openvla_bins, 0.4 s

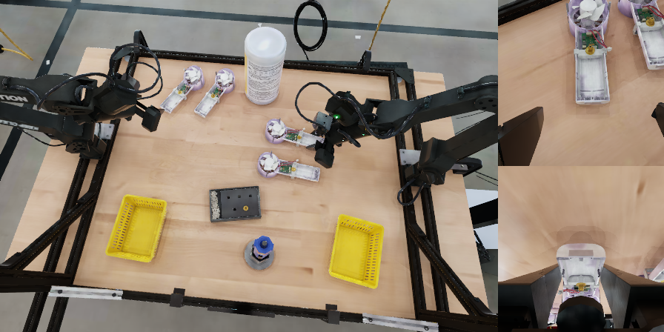R 184 -72 855, -54 14 83, -32 88 -36, 40. L -276 -172 811, 39 -27 88, 82 53 -20, 79. Camera 790, 1 -37 -93

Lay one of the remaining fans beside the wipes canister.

147 109 112 127 143 166 90 128 128 128 128 128 128 255
